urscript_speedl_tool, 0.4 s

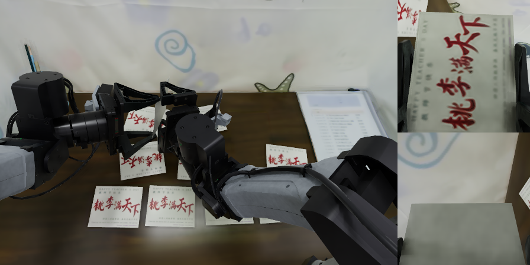R -47 441 314, -44 21 87, -11 95 -29, 98. L -71 423 269, 88 27 39, 13 -93 35, 89. Camera 580, 5 87 49, 100 -6 0

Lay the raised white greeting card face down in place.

speedl(in_tool([-0.001, 0.001, 0.000, 0.00, 0.00, 0.00]), a=5) # right
rq_move(13) # right
speedl(in_tool([0.000, 0.000, 0.000, 0.00, 0.00, 0.00]), a=5) # left
rq_move(29) # left
